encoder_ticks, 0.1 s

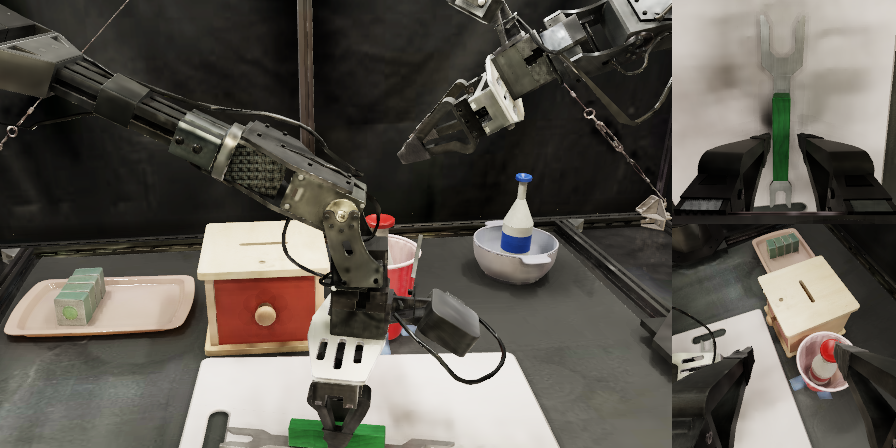R joints -2 -26 38 -38 28 48, 72 -85 259, 32 78 -54, 92 -38 -1, 62. L joints -10 29 -4 1 64 2, -76 10 32, 0 -1 -100, -97 22 0, 24. Camera -585 74 441, 92 -11 -37, -12 -99 0
2023,1748,2484,1611,2365,2596,62,1933,2381,2005,2057,2773,2071,24

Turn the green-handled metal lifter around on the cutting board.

2023,1748,2484,1611,2365,2596,62,1935,2388,2007,2055,2776,2073,0
